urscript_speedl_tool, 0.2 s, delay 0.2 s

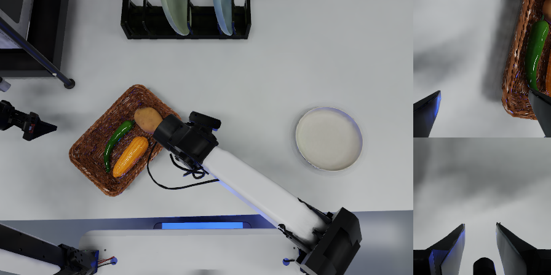R -17 677 114, 1 99 12, 94 3 -34, 29. L -413 638 191, 45 89 10, 84 -38 -38, 89. Camera 767, 0 97 24, 100 0 0

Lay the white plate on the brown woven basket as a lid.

speedl(in_tool([0.038, 0.109, 0.026, -0.30, 0.04, -0.33]), a=5) # right
rq_move(174) # right
speedl(in_tool([0.000, 0.002, -0.001, 0.00, 0.01, -0.01]), a=5) # left
rq_move(0) # left
